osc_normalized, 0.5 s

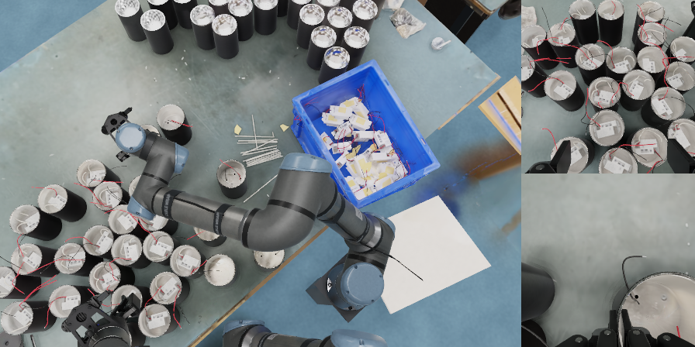R 787 6 157, 34 1 -94, 5 -100 1, 7. L 371 295 434, 47 2 -88, 2 -100 -2, 88. Camera 160 15 1482, 21 -19 -96, -66 -75 0

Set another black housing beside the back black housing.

[-0.002, 0.002, -0.005, -0.003, 0.004, 0.000, 0.35, 0.000, 0.000, 0.000, 0.000, 0.000, 0.000, -1.00]
